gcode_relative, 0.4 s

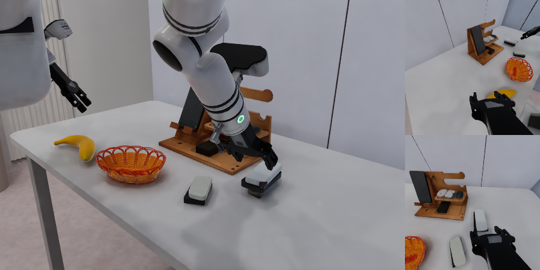R 349 -290 96, 64 9 -76, 14 -99 0, 61. L 293 252 119, 44 -37 -82, -65 -76 0, 61. Camera -152 -612 371, 69 63 -35, 67 -74 0

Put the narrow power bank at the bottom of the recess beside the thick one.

T1 G91 G1 X19.1 Y2.2 Z-23.3 A-0.1 B0.1 C0.0 S62.0
T2 G91 G1 X0.0 Y0.0 Z0.0 A0.0 B0.0 C0.0 S62.0
